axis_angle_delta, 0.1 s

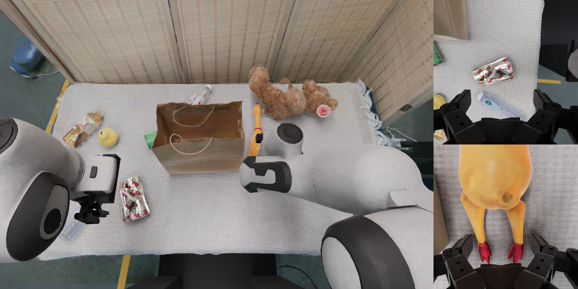R 484 -183 15, 0 7 -100, -4 -100 -7, 77. L 332 258 315, 0 0 -100, -100 -1 0, 85. Camera 215 -15 892, 39 0 -92, -1 -100 0

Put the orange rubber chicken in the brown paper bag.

right position: -0.1 0.0 0.1; gripper: 3.6
